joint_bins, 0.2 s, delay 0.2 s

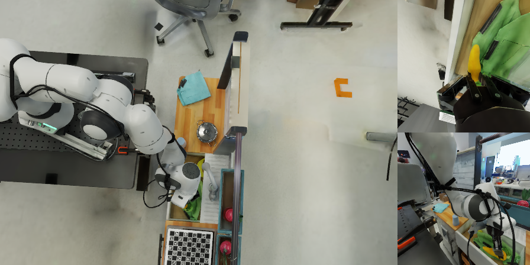R joints -1 81 -25 -84 3 162 60, 554 -320 -38, -9 -38 -92, 92 32 -22, 25. Camera 620 -272 1318, -2 22 -98, 99 10 0

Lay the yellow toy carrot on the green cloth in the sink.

128 128 128 128 128 128 128 148
